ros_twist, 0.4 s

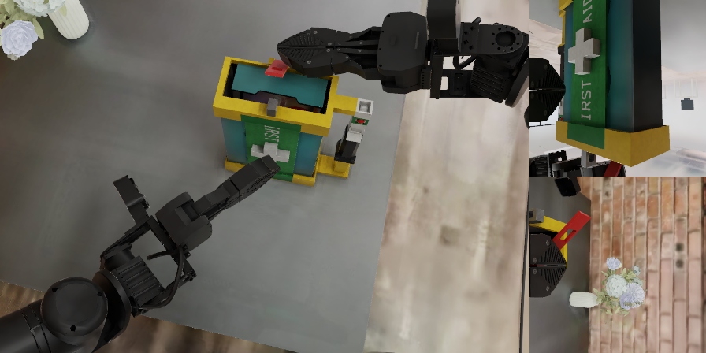R 558 5 305, 31 90 -30, 95 -32 1, 0. L 447 46 180, 51 -86 -9, 4 -8 100, 0. Camera 197 81 901, 31 -4 -95, -12 -99 0

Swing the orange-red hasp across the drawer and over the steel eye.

right_twist: {linear: {x: -0.068, y: 0.023, z: -0.052}, angular: {x: 0.00, y: 0.00, z: 0.00}}
right_gripper: {position: 0.000}
left_twist: {linear: {x: 0.000, y: 0.000, z: 0.000}, angular: {x: 0.00, y: 0.00, z: 0.00}}
left_gripper: {position: 0.000}
